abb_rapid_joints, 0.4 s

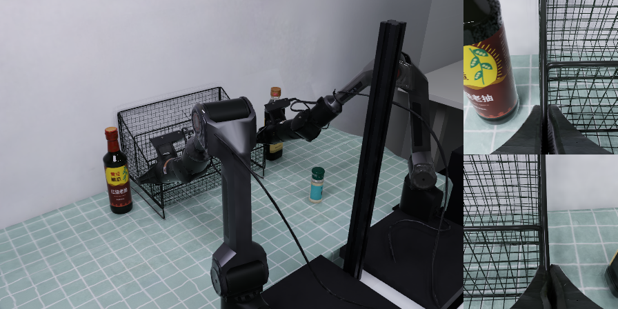R joints 34 105 -52 70 -37 -47, 436 -129 134, 87 -4 -49, -4 -100 1, 2. L joints -15 100 -44 -22 -23 11, 445 223 131, 86 -3 -51, -3 -100 0, 2. Camera -473 694 735, 69 -55 -48, -62 -78 0
T_ROB_R: MoveAbsJ [34.3,104.7,-51.8,70.2,-36.5,-46.8], vmax, fine, tool0;
T_ROB_R: g_MoveTo 1.7;
T_ROB_L: MoveAbsJ [-15.0,99.9,-43.9,-21.9,-23.3,10.9], vmax, fine, tool0;
T_ROB_L: g_MoveTo 1.8;

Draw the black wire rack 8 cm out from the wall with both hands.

T_ROB_R: MoveAbsJ [36.6,101.2,-47.6,71.6,-37.4,-46.5], vmax, fine, tool0;
T_ROB_R: g_MoveTo 0.0;
T_ROB_L: MoveAbsJ [-16.0,95.4,-39.3,-23.0,-24.6,11.2], vmax, fine, tool0;
T_ROB_L: g_MoveTo 0.0;
